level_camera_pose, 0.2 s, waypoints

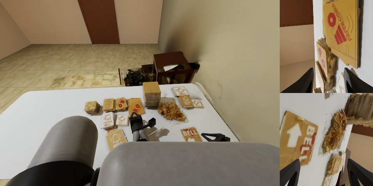R 324 521 173, -53 50 68, -31 -87 39, 59. L -36 547 324, -23 33 92, 8 94 -32, 37. Base. Camera 603, 0 72 69, 100 0 0
R581630293447550568469413539059 L491637331477533592508594468037 B500500500

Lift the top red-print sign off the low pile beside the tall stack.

R581630293447550568469413539060 L491637331477533592508595468038
